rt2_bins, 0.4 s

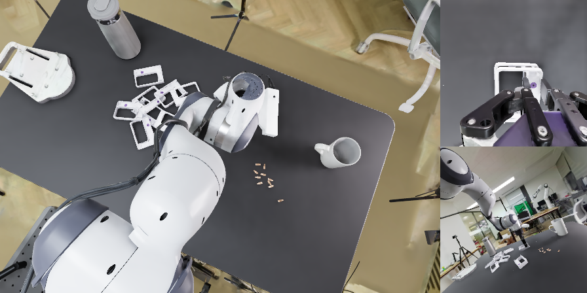R 651 -97 29, 0 0 -100, -92 -39 0, 21. Camera 400 -163 964, 18 9 -98, 47 -88 0

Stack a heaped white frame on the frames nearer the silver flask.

0 128 128 128 128 128 128 253
